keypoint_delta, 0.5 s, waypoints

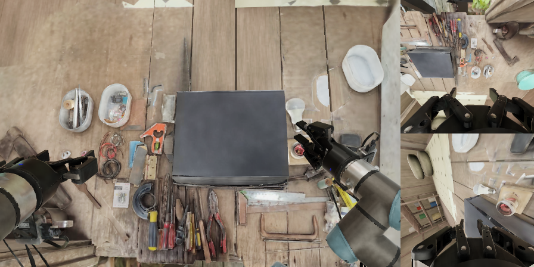R 197 849 218, -51 51 69, -1 80 -60, 40. L -306 591 114, 1 86 50, -100 0 2, 87. Camera 1029, -8 97 25, 100 9 0

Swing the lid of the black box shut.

done
